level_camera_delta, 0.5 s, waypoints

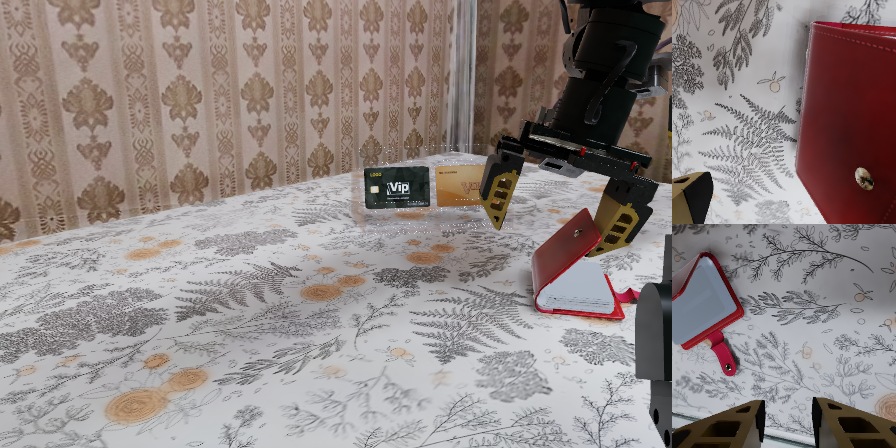R 364 106 568, -33 94 -4, 69 27 67, 25. L 193 158 488, -26 97 -1, 94 25 -22, 81. Camera 228, 0 30 95, 100 0 0

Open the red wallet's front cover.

R489525431486530516475 L495489509501503479500
